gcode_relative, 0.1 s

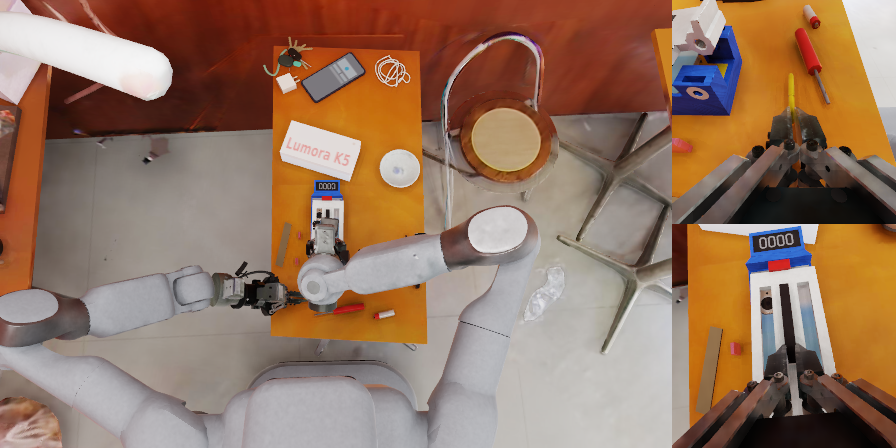R 434 -10 65, 49 -2 -87, -3 -100 0, 10. L 286 44 21, -1 -82 -57, -100 1 0, 5. Camera 118 -30 1391, 25 0 -97, -1 -100 0

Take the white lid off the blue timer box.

T1 G91 G1 X-0.6 Y0.6 Z0.4 A0.0 B0.0 C0.0 S0.0
T2 G91 G1 X-0.3 Y-0.1 Z-1.3 A0.0 B0.0 C0.0 S0.0
